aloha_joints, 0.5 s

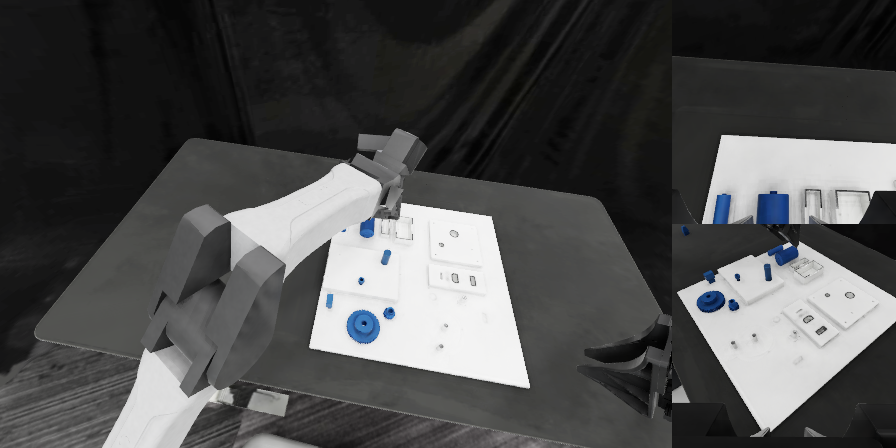R joints -38 94 67 -65 -54 -91, 287 -334 117, 49 64 -59, 79 -61 -2, 30. L joints -28 141 124 -32 -19 -25, 551 -3 66, 70 -1 -71, 4 -100 5, 47. Camera 128 34 548, 61 6 -79, 17 -98 5
[-0.493, 2.458, 2.161, -0.557, -0.332, -0.429, 0.63, -0.667, 1.637, 1.170, -1.132, -0.937, -1.581, 0.40]

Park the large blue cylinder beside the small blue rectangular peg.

[-0.491, 2.524, 2.175, -0.566, -0.346, -0.417, 0.65, -0.667, 1.639, 1.170, -1.132, -0.937, -1.581, 0.40]
